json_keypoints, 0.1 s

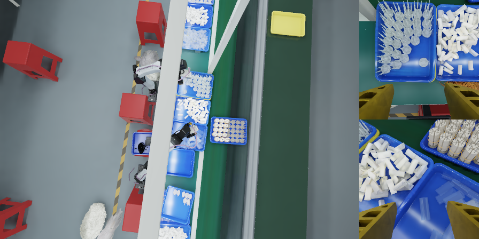R 405 82 154, 58 46 -67, 57 -82 -6, 59. L 273 446 293, 44 -2 -90, 1 -100 3, 60. Camera 303 -4 1453, -1 11 -99, 99 12 0
{"right": {"points": [334.7, 27.7, 234.3, 382.0, 114.8, 155.9, 427.5, 50.1, 151.5]}, "left": {"points": [219.8, 449.3, 400.9, 273.3, 406.3, 294.5, 272.9, 486.6, 292.2]}}

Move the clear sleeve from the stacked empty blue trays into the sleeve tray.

{"right": {"points": [322.7, 1.0, 325.6, 380.7, 89.3, 256.0, 420.0, 19.7, 246.9]}, "left": {"points": [219.9, 449.4, 400.7, 273.4, 406.4, 294.4, 272.9, 486.8, 292.0]}}
